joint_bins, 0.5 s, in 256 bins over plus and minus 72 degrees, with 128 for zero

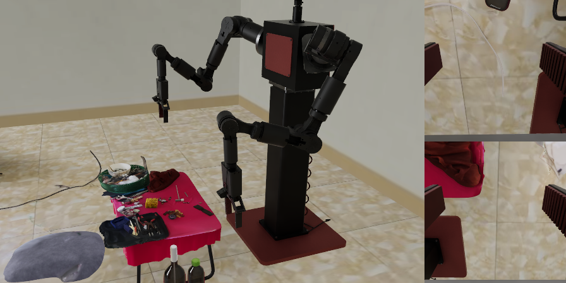R joints -78 79 128 -110 23 128 -2, 443 -432 290, 0 0 -100, 1 -100 0, 86. L joints 59 98 -108 -82 -2 110 -11, 410 450 166, -7 -2 -100, -2 -100 2, 86. Camera 941 1677 956, -32 -88 -34, -94 34 0

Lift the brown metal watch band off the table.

128 128 128 128 128 128 128 255 102 132 119 174 137 108 139 255
